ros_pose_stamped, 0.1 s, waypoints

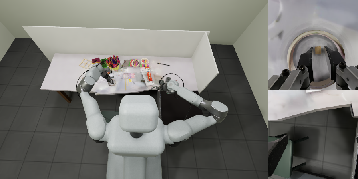R 507 -181 111, 31 32 -90, 9 -95 -30, 100. L 635 266 12, 7 -33 -94, -97 -24 1, 17. Camera -164 10 1328, 48 1 -88, 4 -100 1
right_pose: {position: {x: 0.5068, y: -0.1807, z: 0.1111}, orientation: {x: -0.973, y: -0.020, z: -0.163, w: 0.159}}
right_gripper: {position: 0.0997}
left_pose: {position: {x: 0.6352, y: 0.2662, z: 0.0116}, orientation: {x: 0.777, y: -0.605, z: 0.133, w: 0.110}}
left_gripper: {position: 0.0170}

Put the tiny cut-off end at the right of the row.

right_pose: {position: {x: 0.5069, y: -0.1808, z: 0.1113}, orientation: {x: -0.973, y: -0.014, z: -0.164, w: 0.160}}
right_gripper: {position: 0.1000}
left_pose: {position: {x: 0.6353, y: 0.2659, z: 0.0115}, orientation: {x: 0.779, y: -0.603, z: 0.137, w: 0.108}}
left_gripper: {position: 0.0164}
